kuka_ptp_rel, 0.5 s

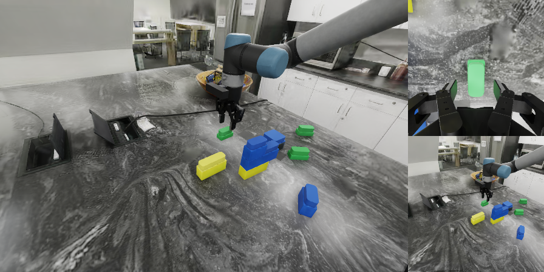R joints -197 -57 90 -123 -90 -84, 672 -59 67, 0 1 -100, 92 -39 0, 54. Camera 431 499 424, 43 -70 -58, -84 -54 4

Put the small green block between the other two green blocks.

PTP_REL {A1 0.01, A2 2.69, A3 1.31, A4 -4.07, A5 -0.02, A6 -0.01}
GRIP(46.3)
